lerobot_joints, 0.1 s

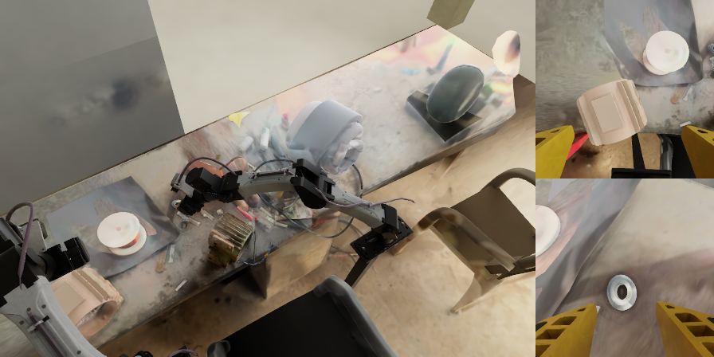R joints 50 153 129 -16 6 3, 458 115 46, 57 52 -63, 68 -73 1, 51. L joints 13 76 97 -83 5 11, 273 450 313, 47 2 -88, 2 -100 -1, 94. Camera -194 189 1037, 48 -31 -82, -52 -85 2
{"right_j1.pos": 49.7, "right_j2.pos": 153.4, "right_j3.pos": 129.4, "right_j4.pos": -15.6, "right_j5.pos": 5.7, "right_j6.pos": 3.5, "right_grip.pos": 54, "left_j1.pos": 13.2, "left_j2.pos": 75.9, "left_j3.pos": 96.7, "left_j4.pos": -83.0, "left_j5.pos": 5.4, "left_j6.pos": 11.2, "left_grip.pos": 100}

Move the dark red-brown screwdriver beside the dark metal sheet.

{"right_j1.pos": 48.1, "right_j2.pos": 133.8, "right_j3.pos": 114.5, "right_j4.pos": -23.9, "right_j5.pos": 1.7, "right_j6.pos": -1.4, "right_grip.pos": 55, "left_j1.pos": 13.2, "left_j2.pos": 75.9, "left_j3.pos": 96.7, "left_j4.pos": -83.0, "left_j5.pos": 5.4, "left_j6.pos": 11.2, "left_grip.pos": 100}
